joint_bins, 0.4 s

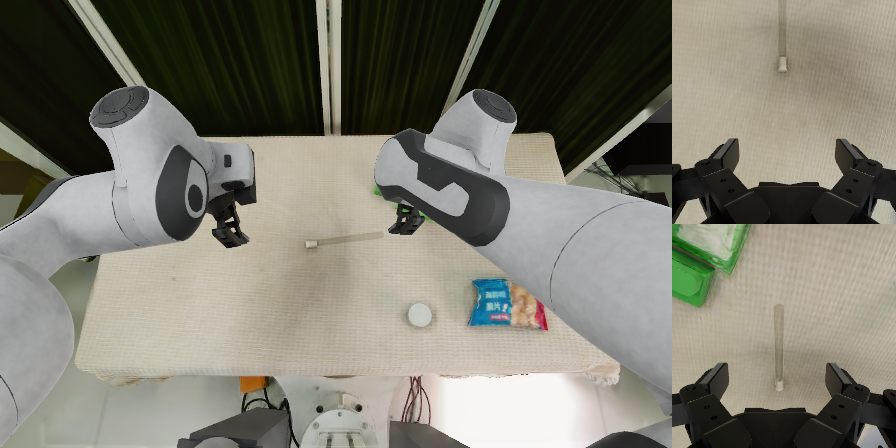R joints 10 15 5 -122 24 135 29, 539 -54 154, -7 31 -95, -98 -22 0, 85. L joints -3 -9 4 -141 -13 133 42, 467 232 221, 3 -17 -98, -98 -22 1, 85. Camera 207 28 863, 38 4 -92, 9 -100 0

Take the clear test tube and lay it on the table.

done
